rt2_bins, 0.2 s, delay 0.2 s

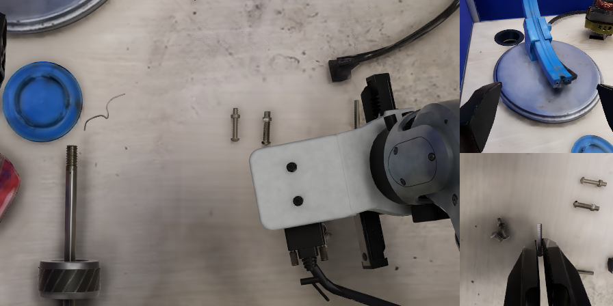R 187 -43 38, -10 39 -92, 98 20 -2, 3. L 286 224 92, 93 -21 -31, -22 -98 2, 82. Camera 172 -2 694, 5 4 -100, 5 -100 -4

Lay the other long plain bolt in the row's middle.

0 133 128 129 141 132 72 255 128 128 128 128 128 128 0
